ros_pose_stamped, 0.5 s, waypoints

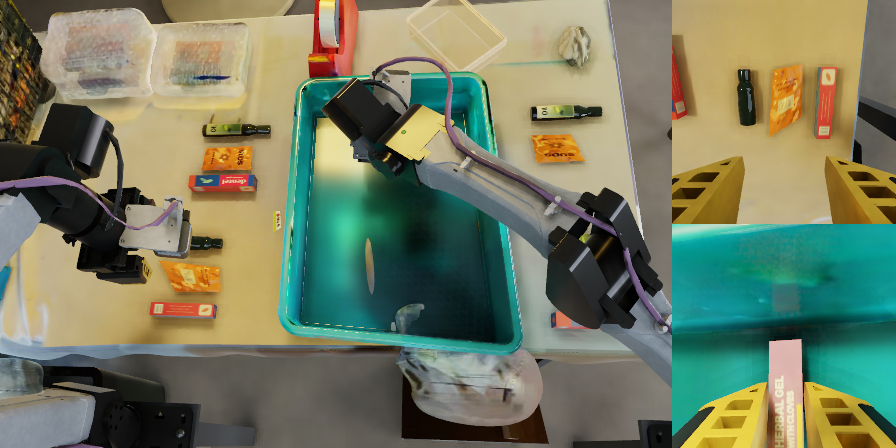R 453 40 27, 59 9 -80, -1 -99 -12, 19. L 226 344 135, -1 -16 -99, -100 1 1, 48. Camera -1 0 846, 34 12 -93, 4 -99 -12
right_pose: {position: {x: 0.4531, y: 0.0400, z: 0.0265}, orientation: {x: -0.949, y: 0.025, z: -0.310, w: 0.055}}
right_gripper: {position: 0.0185}
left_pose: {position: {x: 0.2259, y: 0.3440, z: 0.1351}, orientation: {x: 0.702, y: -0.708, z: 0.054, w: 0.062}}
left_gripper: {position: 0.0482}

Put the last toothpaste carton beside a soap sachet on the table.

right_pose: {position: {x: 0.4516, y: 0.0371, z: 0.0206}, orientation: {x: -0.951, y: 0.023, z: -0.304, w: 0.045}}
right_gripper: {position: 0.0168}
left_gripper: {position: 0.0498}
